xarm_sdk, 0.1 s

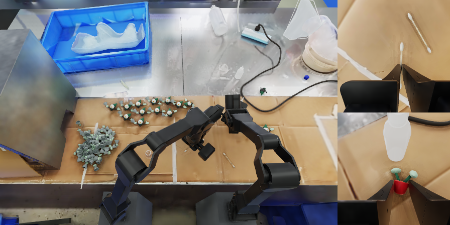R 390 -270 26, 48 -30 -83, -53 -85 1, 19. L 253 -63 48, 0 0 -100, -72 -69 0, 2. Camera -21 24 833, 48 1 -87, 1 -100 -1
right.set_servo_cartesian([390.3, -270.0, 26.3, 179.6, -34.3, -31.7])
right.set_gripper_position(187)
left.set_servo_cartesian([252.8, -62.7, 47.8, 179.9, 0.1, -46.1])
left.set_gripper_position(16)

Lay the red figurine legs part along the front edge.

right.set_servo_cartesian([383.9, -266.1, 49.4, 179.7, -34.5, -31.7])
right.set_gripper_position(70)
left.set_servo_cartesian([252.9, -62.6, 47.8, 180.0, 0.1, -46.1])
left.set_gripper_position(0)
